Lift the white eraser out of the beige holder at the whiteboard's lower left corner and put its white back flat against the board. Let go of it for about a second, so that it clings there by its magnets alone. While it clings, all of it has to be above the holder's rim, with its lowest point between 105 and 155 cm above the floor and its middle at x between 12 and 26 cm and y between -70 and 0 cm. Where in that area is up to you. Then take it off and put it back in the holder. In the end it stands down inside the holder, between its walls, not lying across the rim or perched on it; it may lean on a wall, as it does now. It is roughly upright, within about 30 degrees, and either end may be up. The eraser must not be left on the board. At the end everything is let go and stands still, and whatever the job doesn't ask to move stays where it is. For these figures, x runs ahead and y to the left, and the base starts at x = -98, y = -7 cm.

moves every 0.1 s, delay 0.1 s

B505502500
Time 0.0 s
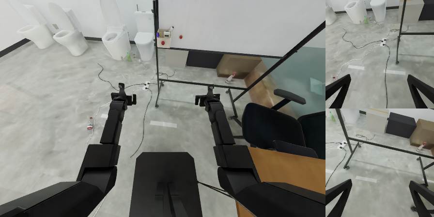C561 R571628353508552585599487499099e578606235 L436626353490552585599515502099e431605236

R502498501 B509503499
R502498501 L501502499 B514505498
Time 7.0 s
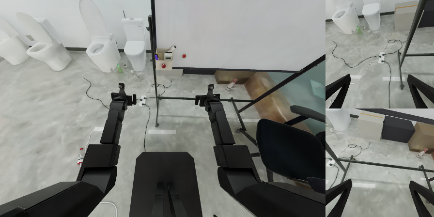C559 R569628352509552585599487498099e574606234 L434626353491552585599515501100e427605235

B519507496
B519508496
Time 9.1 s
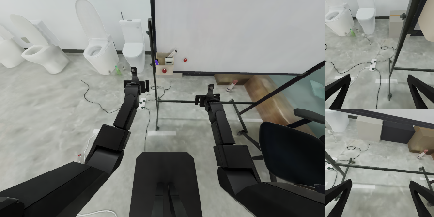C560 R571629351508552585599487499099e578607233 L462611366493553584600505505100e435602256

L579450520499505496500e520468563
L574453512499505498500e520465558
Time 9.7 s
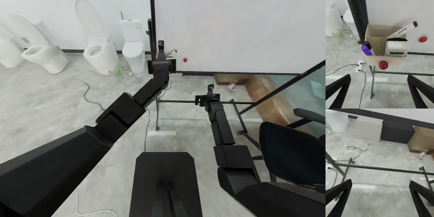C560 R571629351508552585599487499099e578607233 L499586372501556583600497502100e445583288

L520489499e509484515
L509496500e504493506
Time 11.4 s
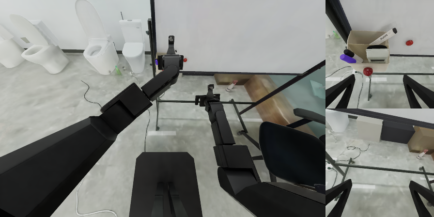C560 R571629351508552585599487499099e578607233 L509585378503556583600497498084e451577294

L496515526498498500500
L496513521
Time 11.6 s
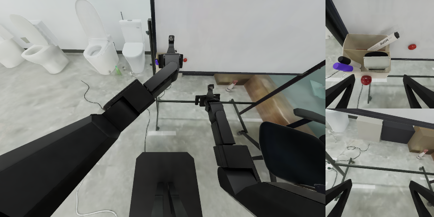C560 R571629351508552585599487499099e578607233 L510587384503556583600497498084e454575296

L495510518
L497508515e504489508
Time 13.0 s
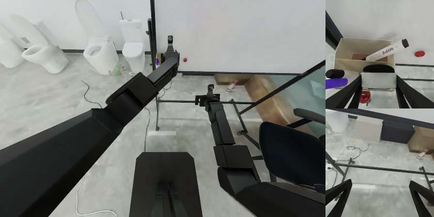C560 R571629351508552585599487499099e578607233 L509591391502558581600496501054e457570299

L500456500
L502461502503502500490
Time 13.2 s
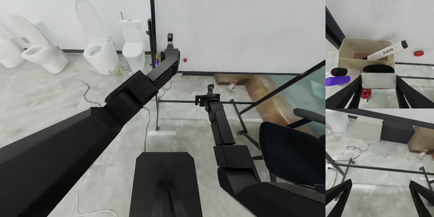C560 R572628344509552585599487498099e577606226 L510586385502560580600496500054e457567295

R498496500500498500486 L502460502504502500490e492480512
R496493501500496501486 L498460500
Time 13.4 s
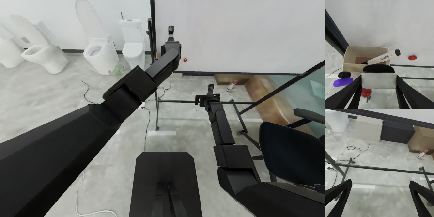C560 R572628344508552585599487499096e577606226 L511579385503559580600496500054e456564297

R497490501501495501493 L498451501503501501490
R501491501501497500500 L500463502504501500490
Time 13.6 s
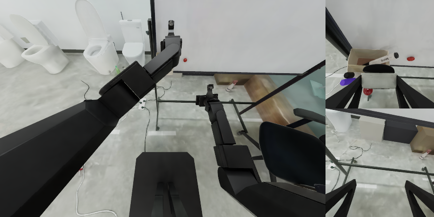C560 R570628344505553585599489502084e578606226 L510573384502560580600496500054e455560299

R498484502501492500500 L502467497505507500490
R492476503502486502500 L500470491502513500490
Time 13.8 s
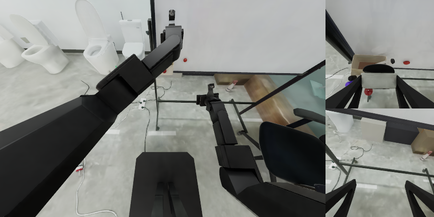C560 R569627344501553585599490505085e580605226 L511567384504559581600496497054e453557300

R495465505504484501500 L497475489503516500490
R493462507504482502500 L498481488504518499490
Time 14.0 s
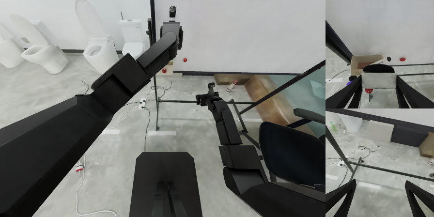C560 R567623343490553584598492516085e584604226 L511564382512559580599498487054e449557300

R491461508504482502500 L502487486503519499490
R492463507503482501500 L499491486502518499490
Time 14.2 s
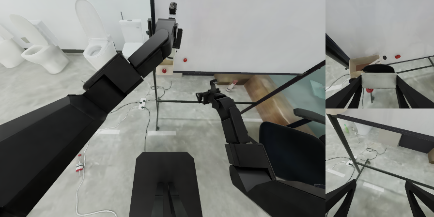C560 R565617344477551583596495529085e589602228 L512561380523558578596498473054e443557300

R490464506503482502500 L499496485501518499490
R491465507504482502500 L498496485501518499490
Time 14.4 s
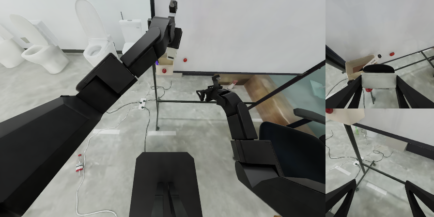C560 R563610345465549580591497541085e595599231 L513560377533558574592499460054e438557299

R490468506503482502500 L498495486501518499490
R491472506501482501500 L497494487502517499490
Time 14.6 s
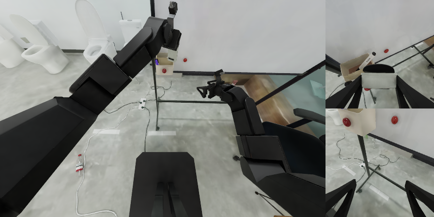C560 R560602346453545576585498553085e599596235 L514560374544558569585498447054e433557298

R491474505501482501500 L497495487501517500490
R491474506501482501500 L497494486501518500490
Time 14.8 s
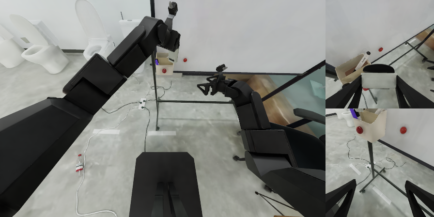C560 R557596346442543569576499564085e603592240 L514560371553558562577498436053e430556297

R492475506500483502500 L497493488502517499490
R492475506500483502500 L495491492502516499490
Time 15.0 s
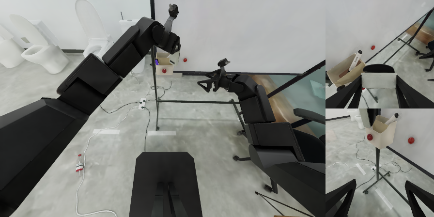C560 R554590346432540561567500574085e606588245 L516561367561558554567498425053e426556296

R493475506500483501500 L494491494501516500490
R493476507500483501500 L493492495501516500490
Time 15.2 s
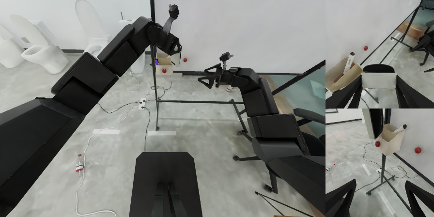C560 R552584346423537552556501583085e608584251 L516560364569557545555499417053e424554296

R492476507500483501500 L493494494501516500490
R491477507500483502500 L494496495501515501490
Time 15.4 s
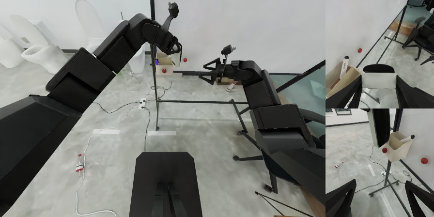C560 R549578347416535541544501590085e610578258 L516558361575556535543499410053e422552296

R486479509500483502500 L495496494501515501490
R483481512499484501500 L496496493500516501490
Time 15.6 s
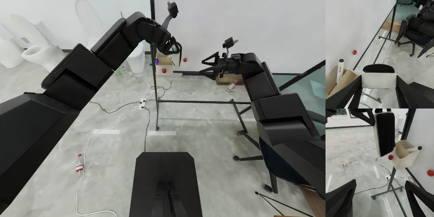C560 R546572347410532530532500595085e610573265 L516558358579556526531500405053e422549297

R488490510499490500500 L495498499500508501490
R485494509499493500500 L496498502500505501490
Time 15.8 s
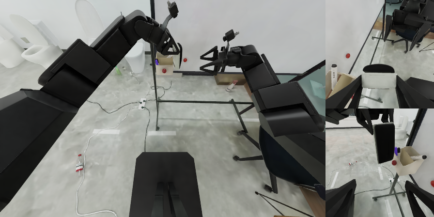C560 R545567349407531521522500598085e610567272 L516557356581556517521500402053e422547298

R481495505499491501500 L499498496500509501490
R478497505498490501500 L499496497500508500490
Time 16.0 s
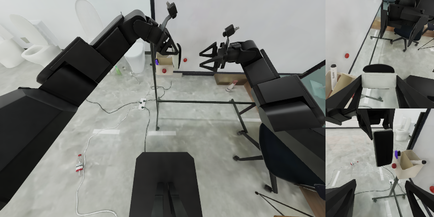C560 R542566350406531516517500599085e608564276 L515558356581557513516500401053e422546298

R482490509500493501500 L501495499501506500490
R491495506500497500500 L503497498500504500490
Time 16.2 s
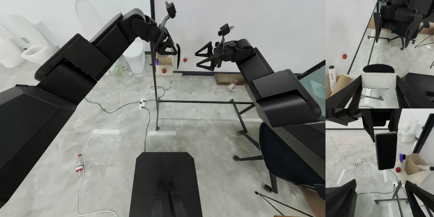C560 R538564350405529510510500599085e606561280 L514558355581557509511500401053e422544299

R492499504499497500500 L503496499500504500490
R491500502499496500500e496488510 L502495498500505500490
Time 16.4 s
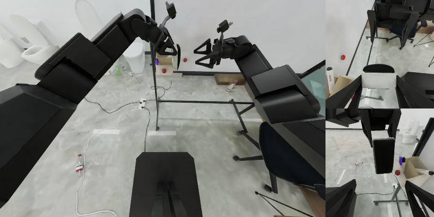C560 R537563351405529508508500600085e605559282 L515558354582557506508500400053e423543300

R488497504499496500500 L502495499500503500490
R490497503500496498500 L503496499501503500490
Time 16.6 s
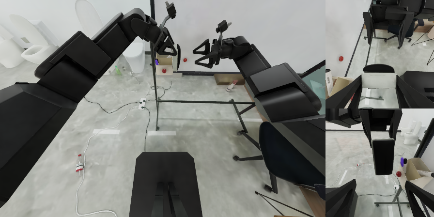C560 R536563352404528506506500600085e604558284 L515558354582557504505500400053e423543300

R490498504500497499500 L503497497501504500490
R490498503500497500500 L503496498500504500490
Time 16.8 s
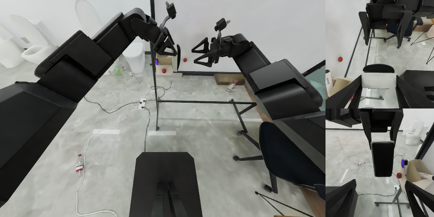C560 R535562352404528504504500600085e603556285 L515558353582558502503500400053e424542300

R491498503 L503495499500503499490
R494499502 L502495501
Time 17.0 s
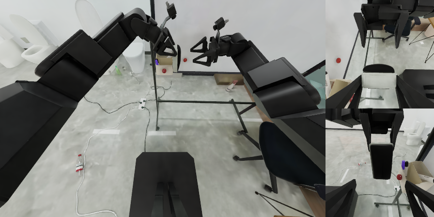C560 R533562352404528502502500600085e602555287 L515558353582557500500500400053e424542301

R496499501 L502496500
R497500501 L502496500
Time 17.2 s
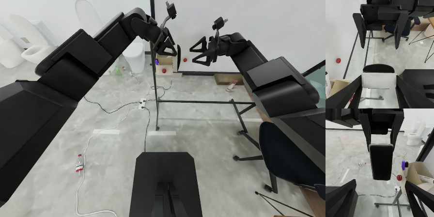C560 R533562353404528502502500600085e601555287 L515558353582557500500500400053e425542301

R497499500 L502496500
R497499501 L502496500
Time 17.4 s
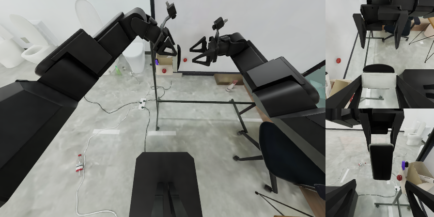C560 R533562353404528502502500600085e601555287 L515558353582557500500500400053e425541301

R497499500 L502497499
R497499501
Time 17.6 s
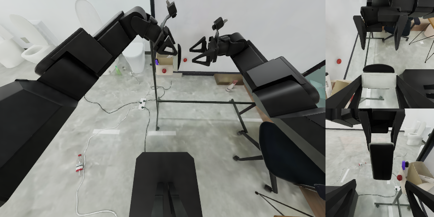C560 R533562353404528502502500600085e601555287 L515557353582557500500500400053e425541301

hold
hold
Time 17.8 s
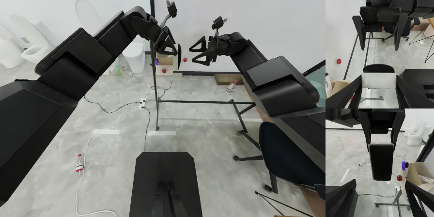C560 R532561353404528502502500600085e601554287 L515557353582557500499500400053e425541301

hold
hold
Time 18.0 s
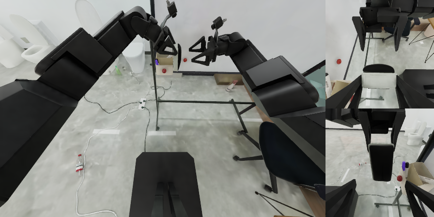C560 R532562353404528501501500600085e601554288 L515557353582557500499500400053e425541301

hold
R491504500501499500500 L500500500500500500506
R481507500502499499500
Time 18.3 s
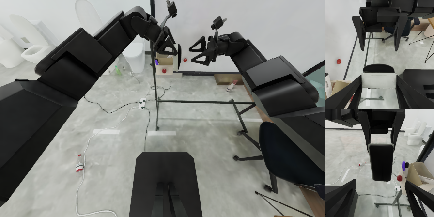C560 R532562353404529501501500600085e600554288 L515557353582557500499500400053e425541301

R471508501
R470508499502500501500
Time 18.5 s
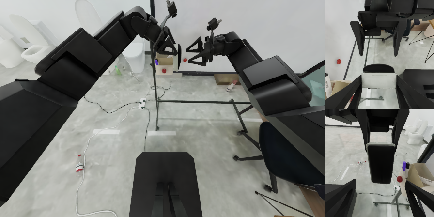C560 R527563354405531501500498600085e597556289 L515557353582557500499500400054e425541301

R475511497
R480509496
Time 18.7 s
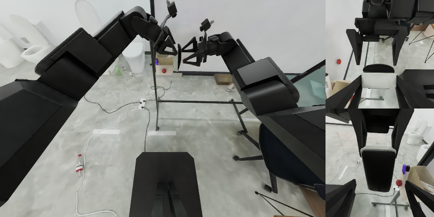C560 R521564354405532502500496600085e593559290 L515557353582557500499500400054e425541301

R486507498501501502495
R487506498501501502495e497505498
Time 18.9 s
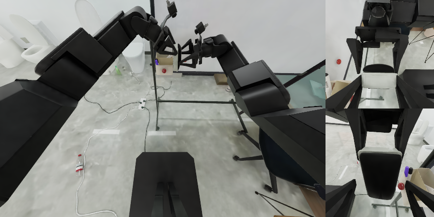C560 R518566354405532502500496600084e590561290 L515557353582557500499500400054e425541301

R491505496499500502492e501502498
R499507495500499497492
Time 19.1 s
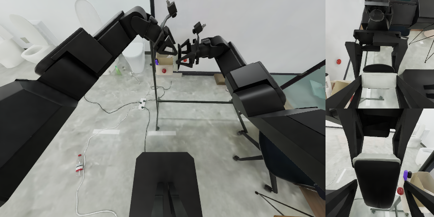C560 R514566355404529503501496600079e589562290 L515557353582557500499500400054e425541301

R502501498500500500492
R503502498500500500492
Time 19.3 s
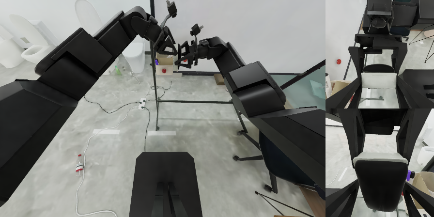C560 R514567354404529502501496600072e588562290 L515557353582557500499500400054e425541301

R502502498500500500492
R502502499500500500492
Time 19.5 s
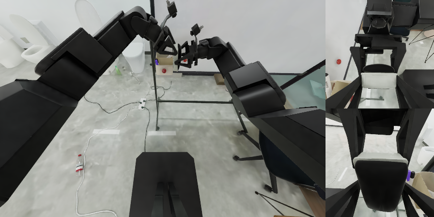C560 R514567354404529502501496600066e588562290 L515557353582557500499500400054e425541301

R502501499501500500492
R502501499500500500492
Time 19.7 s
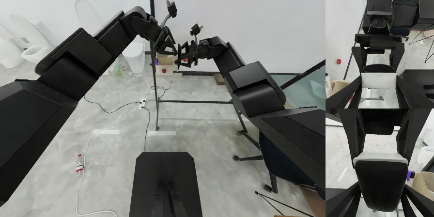C560 R514567354405530502500496600060e588562290 L515557353582557500499500400054e425541301

R501501499500500500492
R501501499500500501492
